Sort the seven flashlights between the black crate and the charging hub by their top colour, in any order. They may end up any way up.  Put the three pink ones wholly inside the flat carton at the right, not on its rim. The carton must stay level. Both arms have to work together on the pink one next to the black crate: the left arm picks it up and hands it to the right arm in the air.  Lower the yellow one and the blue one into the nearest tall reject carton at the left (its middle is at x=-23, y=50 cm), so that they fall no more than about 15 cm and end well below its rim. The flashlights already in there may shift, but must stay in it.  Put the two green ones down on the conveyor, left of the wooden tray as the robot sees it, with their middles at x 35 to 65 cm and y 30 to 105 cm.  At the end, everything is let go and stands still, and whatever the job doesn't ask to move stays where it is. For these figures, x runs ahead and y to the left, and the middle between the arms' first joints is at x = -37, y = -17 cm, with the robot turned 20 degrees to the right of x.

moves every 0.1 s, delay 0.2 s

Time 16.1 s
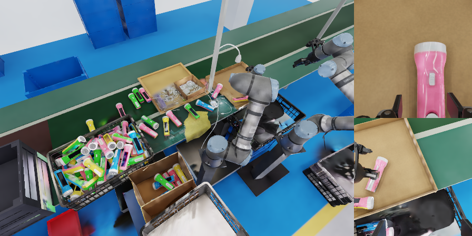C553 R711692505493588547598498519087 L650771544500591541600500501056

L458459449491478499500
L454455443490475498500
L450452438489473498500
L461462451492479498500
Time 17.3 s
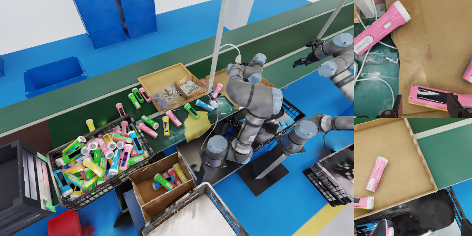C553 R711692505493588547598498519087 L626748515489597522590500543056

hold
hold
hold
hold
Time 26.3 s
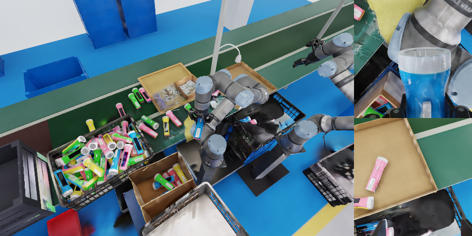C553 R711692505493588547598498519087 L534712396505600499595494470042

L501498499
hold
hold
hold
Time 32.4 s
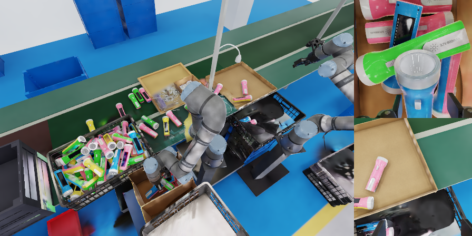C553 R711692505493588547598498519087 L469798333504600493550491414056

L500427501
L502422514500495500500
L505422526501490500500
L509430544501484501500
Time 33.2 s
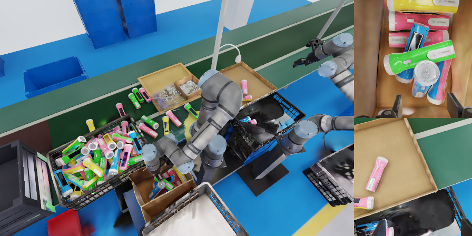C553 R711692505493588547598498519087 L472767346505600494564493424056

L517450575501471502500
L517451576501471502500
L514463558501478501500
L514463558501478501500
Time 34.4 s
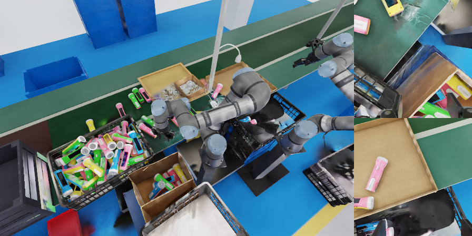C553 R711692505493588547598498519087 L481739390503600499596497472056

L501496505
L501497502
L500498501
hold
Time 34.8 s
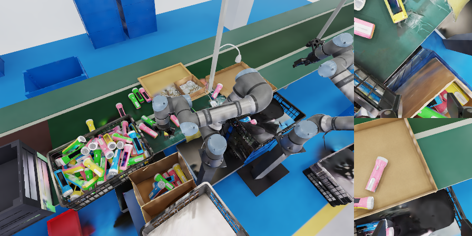C553 R711692505493588547598498519087 L482737393503600500597497475056

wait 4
L499502501500499500500
L495507507500498501500
L489514517500495501500
L483524530500493501500
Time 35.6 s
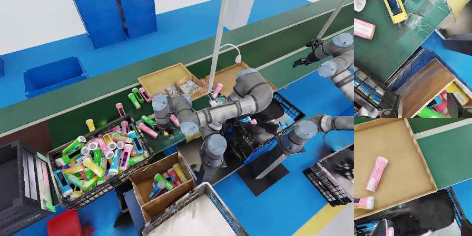C553 R711692505493588547598498519087 L481737393502600499597497476056

L478533544500490501500
L475542557500488501500
L477550569500487501500
L481556580500485501500
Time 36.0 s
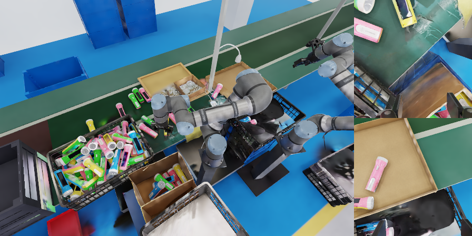C553 R711692505493588547598498519087 L477743400502600500598498481056

L488560587500485501500
L496562591500484501500
L504562591500485501500
L511559586500486500500
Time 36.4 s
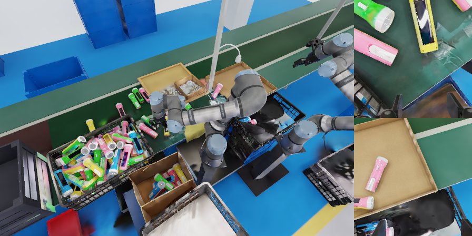C553 R711692505493588547598498519087 L472758422500600500600500495056

L516553577500487500500
L518545564500489500500
L516534547500492500500
L512522530500495500500
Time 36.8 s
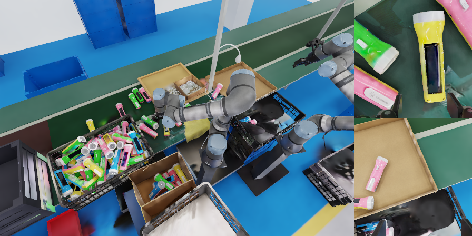C553 R711692505493588547598498519087 L475770441500600500600500506056

L508513517
L505507509
L503504504
L502503502
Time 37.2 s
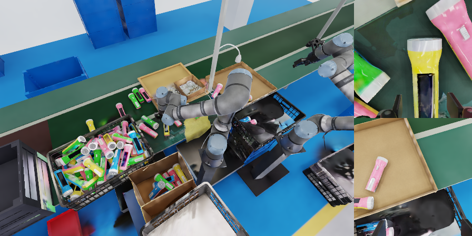C553 R711692505493588547598498519087 L477774447500600500600500509056

L501502501
hold
hold
hold
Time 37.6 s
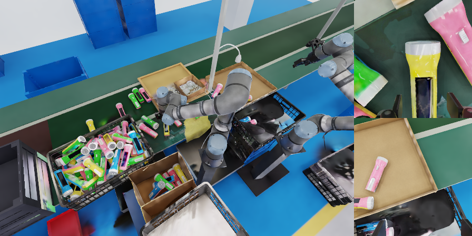C553 R711692505493588547598498519087 L478775447500600500600500509056

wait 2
L501504498
L502509498
L502514497
L503517498
L502517498
L501517499
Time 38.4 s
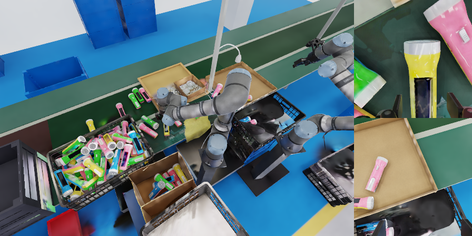C553 R711692505493588547598498519087 L478778447500600500600500509056

L501515499
L500514500
L500513500
L500512500
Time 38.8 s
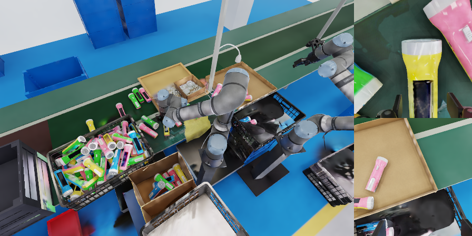C553 R711692505493588547598498519087 L478782446500600500600500509056

L500512500
L500511500
L500511500
L500511500
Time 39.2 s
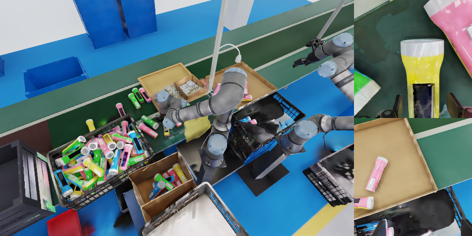C553 R711692505493588547598498519087 L478784446500600500600500509056

L500511500
L500512500
L500512500
L500512500
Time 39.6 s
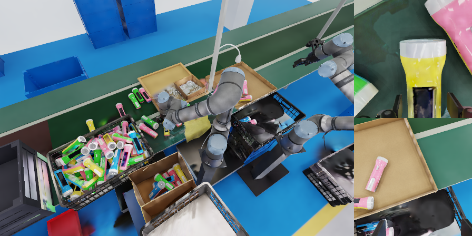C553 R711692505493588547598498519087 L478787446500600500600500509056

L500511500
L500511500
L500508500500500500495
L500505500500500500495
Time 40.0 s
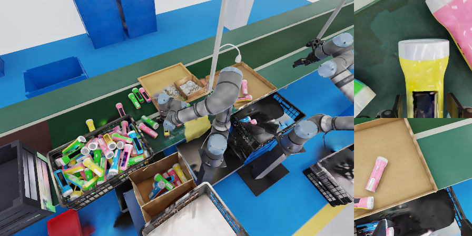C553 R711692505493588547598498519087 L478790446500600500600500509056

L500503500500500500491
L500502500500500500491
L500501500500500500460
L500501500500500500460
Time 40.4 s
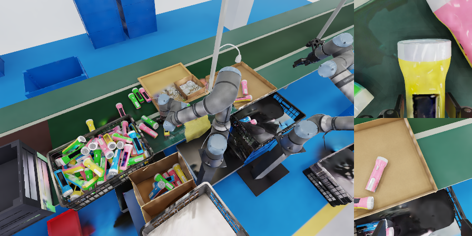C553 R711692505493588547598498519087 L478791446500600500600500509051

L500500500500500500460
L500500500500500500460
L500481500500500500460
L500462500500500500460
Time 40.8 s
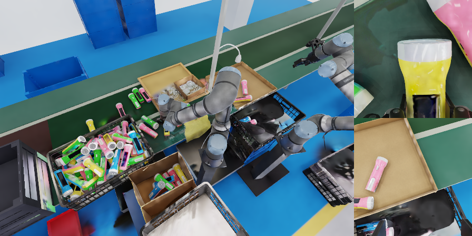C553 R711692505493588547598498519087 L478791446500600500600500509042

L502444488500498500460
L503432476500496501490
L506432457500493501490
L508436442500490501490
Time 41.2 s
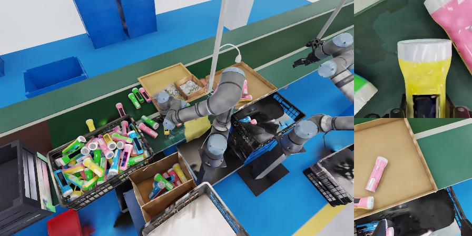C553 R711692505493588547598498519087 L479782445501600500599499510042

L510441431500488500490
L509457444500490500490
L511460441500490500490
L511460439500489500490
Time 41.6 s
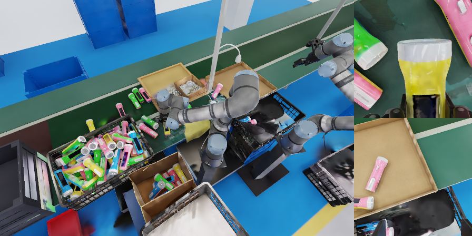C553 R711692505493588547598498519087 L480767431500600500598500518042

L512457432500488500490
L513453426500487500490
L514451423500487500490
L510462441500490500490
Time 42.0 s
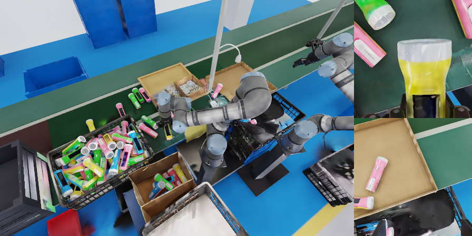C553 R711692505493588547598498519087 L483758416500600500596500527042

L511461440500490500490
L511460438500489500490
L512456432500488501490
L513452426500487501490
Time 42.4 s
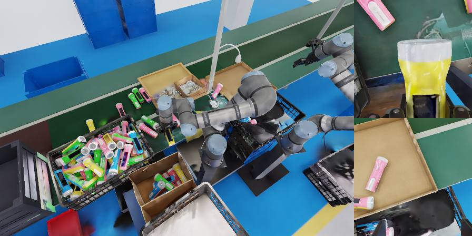C553 R711692505493588547598498519087 L485748400501600500593499536042

L513453427500487501490
L512454429500488500490
L510465447500491500490
L507476465500494500490
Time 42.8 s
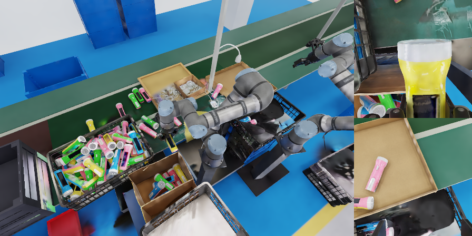C553 R711692505493588547598498519087 L488736381500600500588500547042

L504486480500497500490
L502492490
L501496496
L501497498
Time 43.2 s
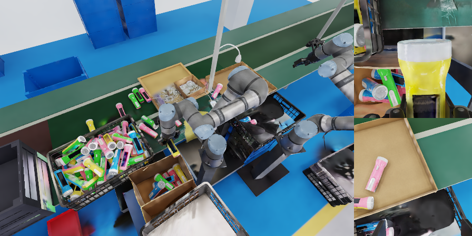C553 R711692505493588547598498519087 L489732374500600500587500550042

L501498500
hold
hold
hold
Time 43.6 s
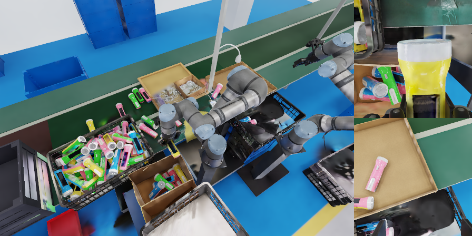C553 R711692505493588547598498519087 L490731374500600500587500550042

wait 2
L498510494
L494533477
L494564457
L498594439
L507612432
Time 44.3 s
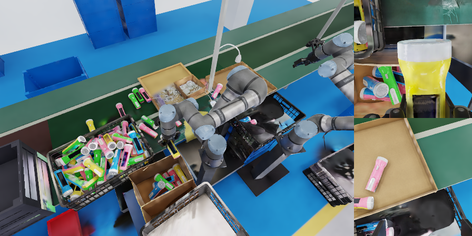C553 R711692505493588547598498519087 L489735371500600500587500550042

L510592447
L517586455
L518567468
L515547478
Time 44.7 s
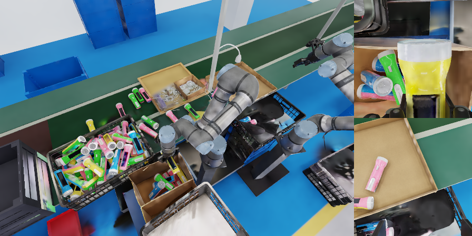C553 R711692505493588547598498519087 L489759356500600500587500550042

L510530487
L506517493
L503509497
L502505498
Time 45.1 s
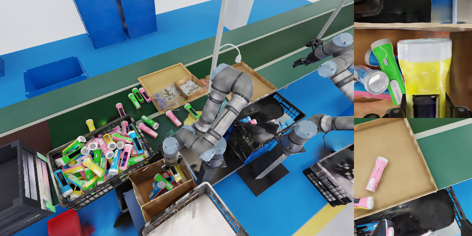C553 R711692505493588547598498519087 L492769351500600500587500550042

L501503499
hold
hold
hold
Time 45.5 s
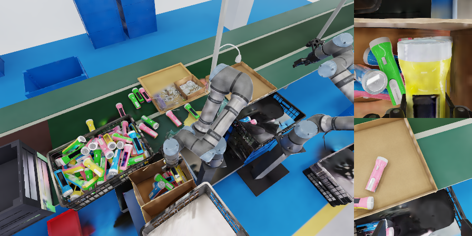C553 R711692505493588547598498519087 L493771351500600500587500550042

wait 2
L500504500
L500510500
L500515500
L500518500
L500520500
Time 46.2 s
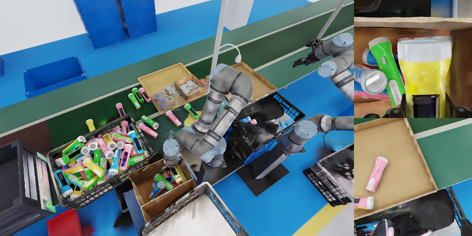C553 R711692505493588547598498519087 L493773351500600500587500550042

L500521500
L500522500
L500522500
L500522500
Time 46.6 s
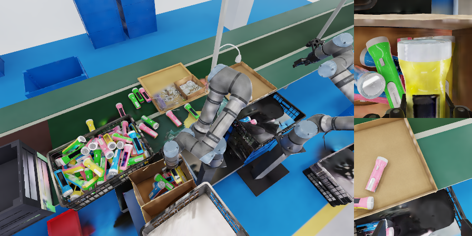C553 R711692505493588547598498519087 L493777351500600500587500550042

L500522500
L500522501
L500522501
L500520501
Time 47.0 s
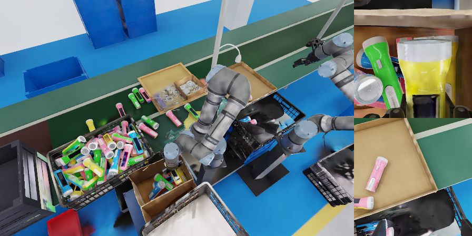C553 R711692505493588547598498519087 L493782351500600500587500550042

L500518500
L500513500500500500514
L500508500500500500514
L500505500500500500514
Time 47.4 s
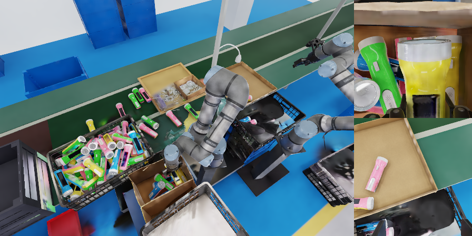C553 R711692505493588547598498519087 L493787351500600500587500550042

L500502500500500500514
L500486500500500500513
L500471500
L500453506500502501500
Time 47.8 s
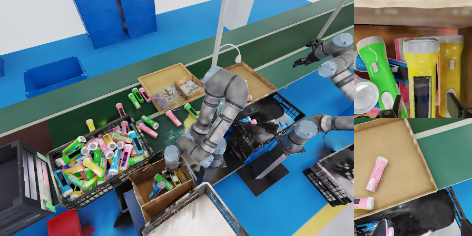C553 R711692505493588547598498519087 L493788351500600500587500550056

L499440511500505501500
L499436525501511501500
L498436537502516501500
L498441543503519501500
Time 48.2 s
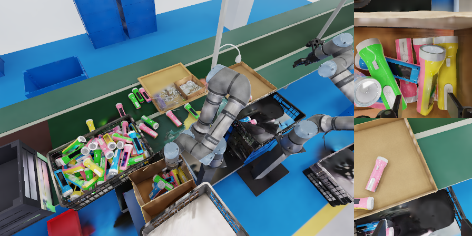C553 R711692505493588547598498519087 L493775353500600501588500547056

L498446545503520502500
L499461535502515501500
L500474524502510501500
L500485514501506501500
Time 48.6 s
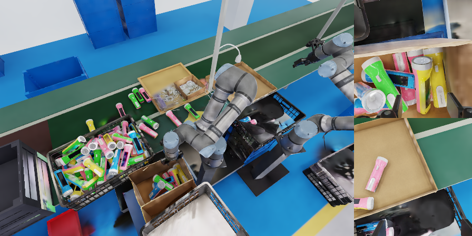C553 R711692505493588547598498519087 L492763362499600503594500534056

L500492507
L500495503
L499497502
L499498501
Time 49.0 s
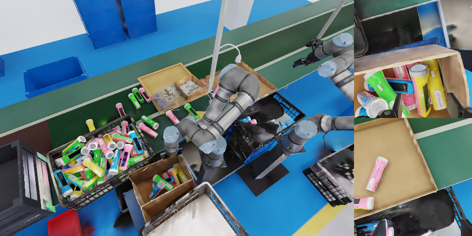C553 R711692505493588547598498519087 L492760365499600504596500529056

hold
hold
hold
hold
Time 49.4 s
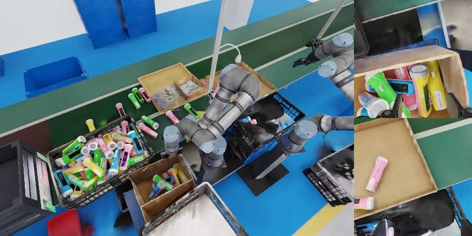C553 R711692505493588547598498519087 L492759366499600504596500529056

hold
L499500501500501499500
L496499506500507498500
L490497513501517497500
L484495523502529496500
L477494535503541494500
L471494547504553492500
L467495560504563490500
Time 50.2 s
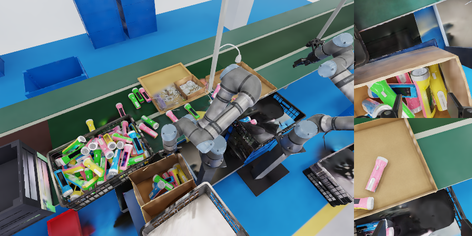C553 R711692505493588547598498519087 L489758370502600505599498513056

L464497573505572489500
L463500586506579487500
L466504599506585486500
L471509611507589485500
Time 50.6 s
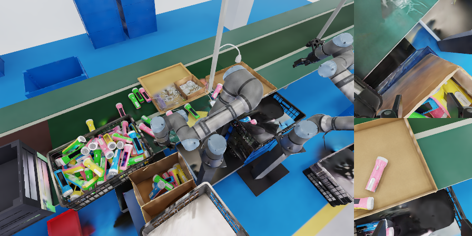C553 R711692505493588547598498519087 L481757384512599504591490460056

L479514621507591484500
L489520629507591482500
L495517601505569486500
L505521604504568485500
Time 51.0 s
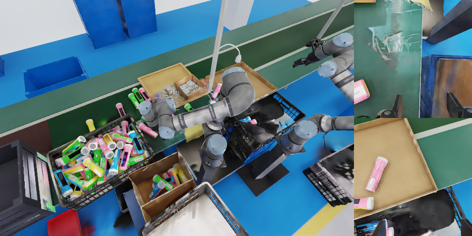C553 R711692505493588547598498519087 L474760415526596494530486406056

L514524605504566485500
L523528611503569484500
L532531612503568483500
L538532605502564483500
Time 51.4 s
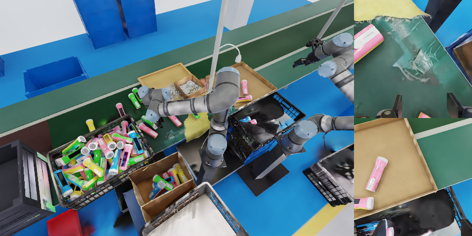C553 R711692505493588547598498519087 L476765440531593480472489404056

L540530592501556485500
L537526575501546487500
L530520554500534490500
L520513534500522493500
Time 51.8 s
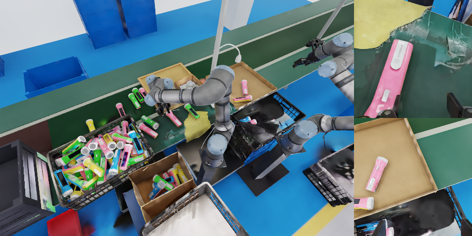C553 R711692505493588547598498519087 L483771461530590468433496426056

L512508519500512496500
L506504509500506498500
L503502504500503499500
L502501501
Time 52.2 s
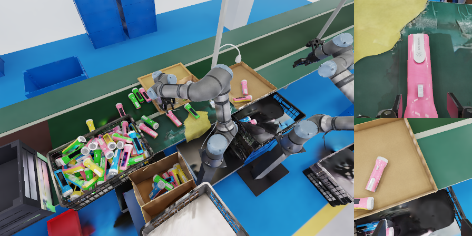C553 R711692505493588547598498519087 L488774470529588463421500439056

hold
hold
hold
hold
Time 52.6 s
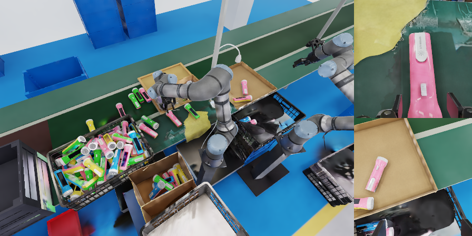C553 R711692505493588547598498519087 L488775470528588463420500440056

hold
L502504497
L503508494
L505512491
L505514489
L505515490
L505515490
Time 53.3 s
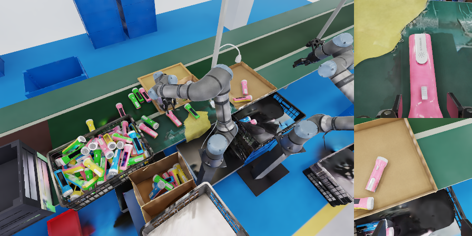C553 R711692505493588547598498519087 L490777468529588462420500440056

L505514492
L504513493
L504512494
L503511495
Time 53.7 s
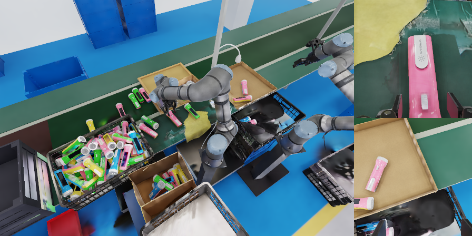C553 R711692505493588547598498519087 L491781466529588462420500440056

L503511495
L503511495
L503512495
L503512495
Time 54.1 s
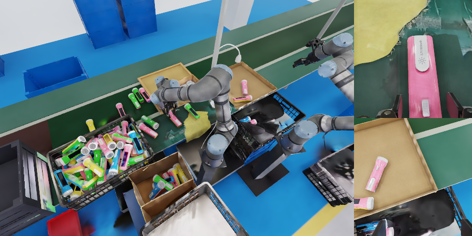C553 R711692505493588547598498519087 L492783465529588462420500440056

L503512495
L503512495
L503512495
L503512495
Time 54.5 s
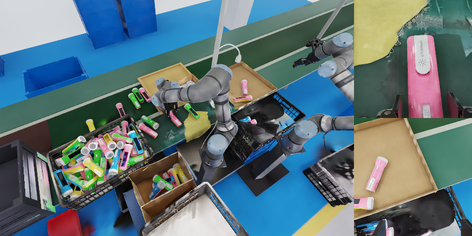C553 R711692505493588547598498519087 L493786463529588462420500440056

L503512495
L503512495
L502508496500499500495
L501505498500499500495
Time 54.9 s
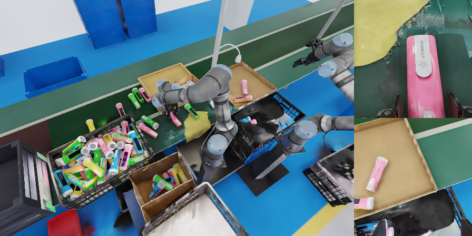C553 R711692505493588547598498519087 L494789462529588462420500440056

L500503499500499500491
L500502500500499500491
L500501500500499500460
L500500500500500500460
